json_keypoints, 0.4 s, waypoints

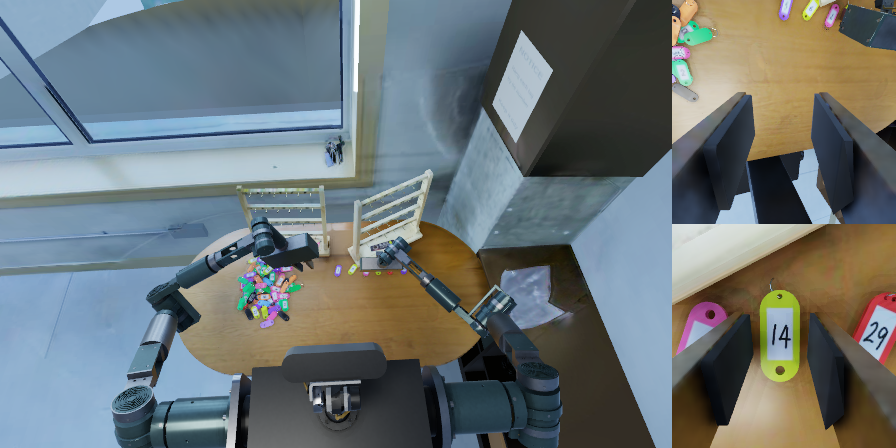R 569 -174 19, 34 -2 -94, -5 -100 0, 28. L 459 85 294, 3 -33 -94, 3 -94 33, 29. Camera -95 -11 1415, 53 -1 -85, -5 -100 -2
{"right": {"points": [528.5, -172.2, 131.9, 570.2, -150.2, 19.0, 567.9, -198.2, 19.0]}, "left": {"points": [456.2, 125.1, 407.6, 460.3, 62.2, 302.6, 458.6, 108.4, 286.3]}}

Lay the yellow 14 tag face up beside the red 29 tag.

{"right": {"points": [527.3, -175.3, 139.7, 568.4, -151.3, 26.4, 565.9, -204.1, 26.6]}, "left": {"points": [455.7, 125.0, 407.5, 459.3, 62.1, 302.6, 458.0, 107.6, 286.4]}}
